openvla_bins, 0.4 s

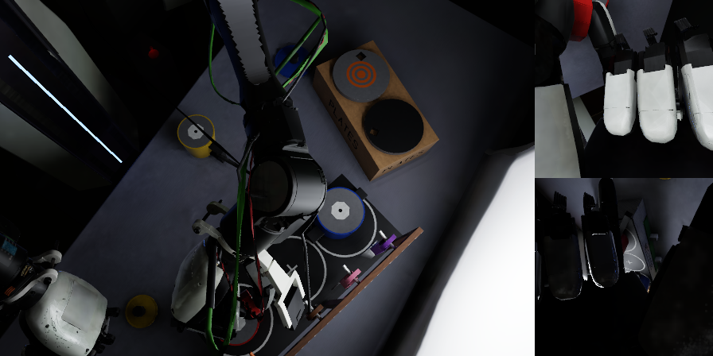R -297 213 595, -31 12 94, -85 -49 -21, 90, tips 39 129 71, 43 10 79, 22 74 7, 36 73 -8, 46 74 -26. L -23 177 605, 22 16 96, -87 48 11, 15, tips 47 -89 64, 46 -47 67, 24 -71 8, 36 -69 -6, 50 -67 -21. Camera 833, 0 -28 -96

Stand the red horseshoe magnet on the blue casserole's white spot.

128 128 128 128 128 128 253 128 128 128 128 128 128 128 128 128 128 128 128 128 128 128 161 96 135 128 123 111 0 128 128 128 128 128 128 128 128 128 128 128 128 128 128 128
